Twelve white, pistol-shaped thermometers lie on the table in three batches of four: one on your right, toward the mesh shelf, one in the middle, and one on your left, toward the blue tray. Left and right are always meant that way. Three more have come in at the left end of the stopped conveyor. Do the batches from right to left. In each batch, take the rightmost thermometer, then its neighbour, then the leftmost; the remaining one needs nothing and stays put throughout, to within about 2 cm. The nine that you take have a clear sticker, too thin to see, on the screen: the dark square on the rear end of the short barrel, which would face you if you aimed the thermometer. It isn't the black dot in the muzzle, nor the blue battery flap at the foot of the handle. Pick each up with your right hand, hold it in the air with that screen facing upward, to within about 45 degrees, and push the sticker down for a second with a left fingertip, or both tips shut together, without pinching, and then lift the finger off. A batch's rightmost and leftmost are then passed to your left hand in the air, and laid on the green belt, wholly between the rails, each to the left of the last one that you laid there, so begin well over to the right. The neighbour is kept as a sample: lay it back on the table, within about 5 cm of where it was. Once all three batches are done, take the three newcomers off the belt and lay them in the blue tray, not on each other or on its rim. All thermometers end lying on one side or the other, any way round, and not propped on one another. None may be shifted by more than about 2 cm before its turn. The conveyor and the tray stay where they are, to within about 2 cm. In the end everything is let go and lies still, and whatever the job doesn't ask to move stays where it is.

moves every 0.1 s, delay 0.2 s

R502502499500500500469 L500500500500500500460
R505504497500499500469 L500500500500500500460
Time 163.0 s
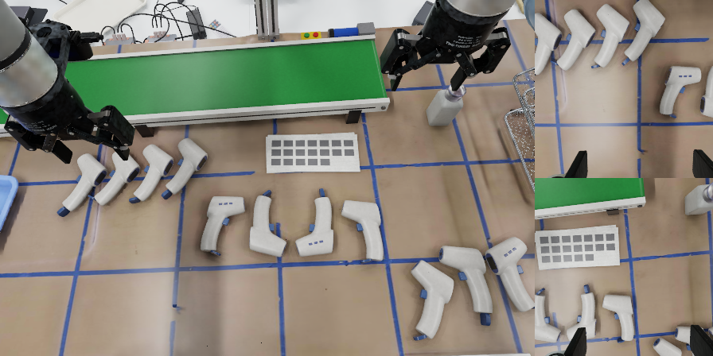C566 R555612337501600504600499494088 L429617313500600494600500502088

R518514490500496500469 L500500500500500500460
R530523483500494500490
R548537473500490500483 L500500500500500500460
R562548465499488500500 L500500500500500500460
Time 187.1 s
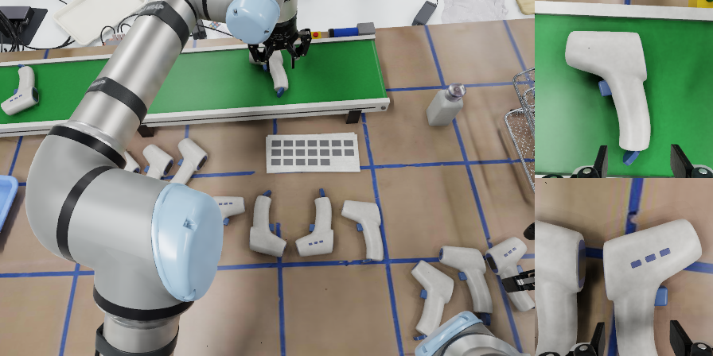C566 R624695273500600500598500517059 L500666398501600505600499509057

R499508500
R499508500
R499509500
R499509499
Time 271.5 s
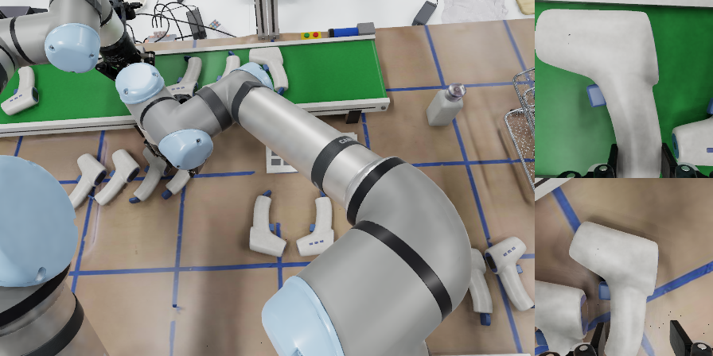C566 R438691343497600497590502456059 L412671393501600505600498509038

R498504499 L498523499
R499503500 L499516499
R500503499 L499510499500500500519
R500502500 L499506499500500500519
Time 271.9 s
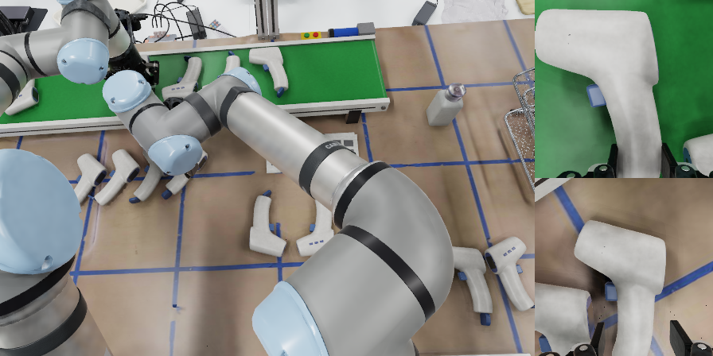C566 R436692343500600500589500454059 L412679393501600505600498509038

L499500499499500500519
L499494499499500500519
L499478500499500500514
L499462500
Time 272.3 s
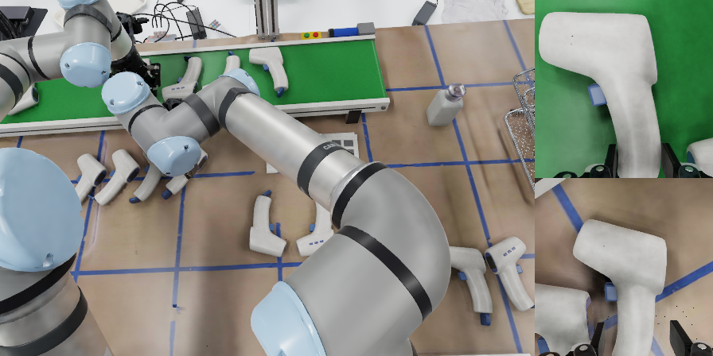C566 R436693343501600500589499454059 L412680393501600505600498509049

L500453500
L500448501
L500459500
L500470500
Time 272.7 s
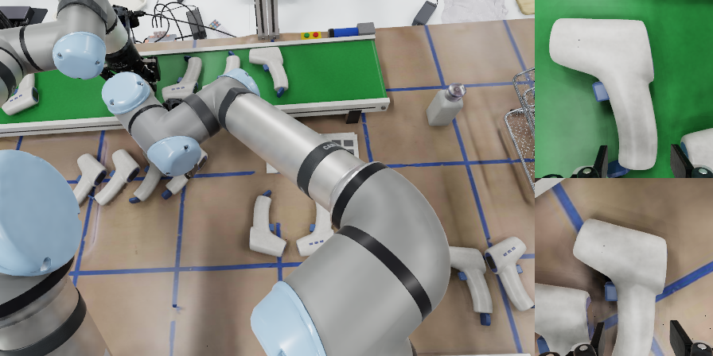C566 R436693343501600500589499454059 L412674393501600504600498509057

L500481500
L500488500
L500492500
L500494500
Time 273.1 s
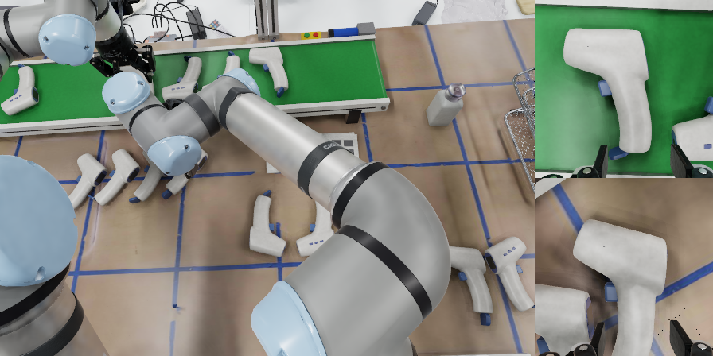C566 R436693343500600500589499454059 L412667393501600504600498509057

L500495500
L500497500
hold
hold
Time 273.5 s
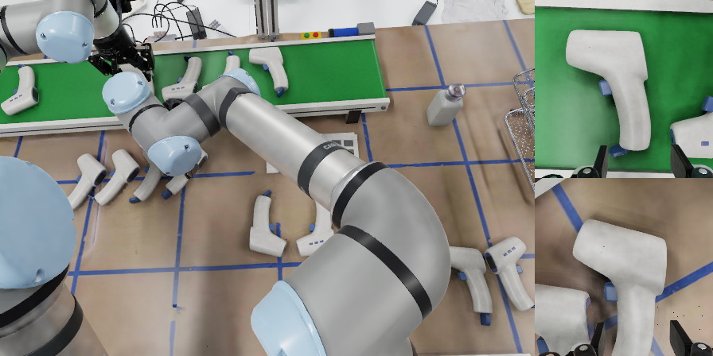C566 R436693343501600500589499454059 L412666393501600504600498509057

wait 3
R500503500
R501506501
R501509501
R501512501
R501514501
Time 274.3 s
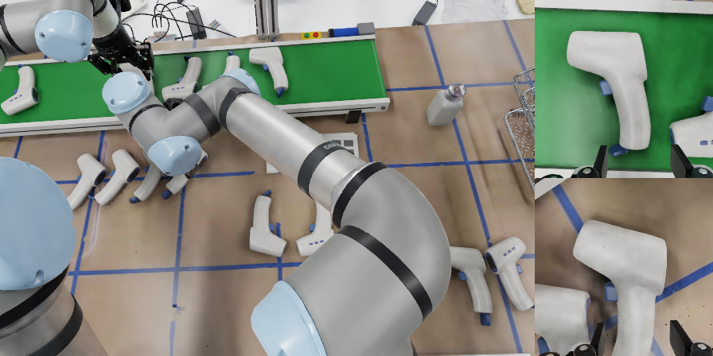C566 R436693343500600500589500454059 L412665393501600504600498509057

R501516500
R501516500
R501516500
R501516500
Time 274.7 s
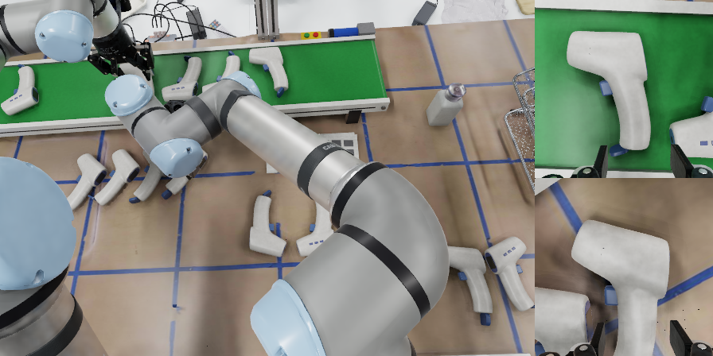C566 R436695343500600500589500454059 L412665393501600504600498509057

R501516500
R501514500
R501513500
R501510499
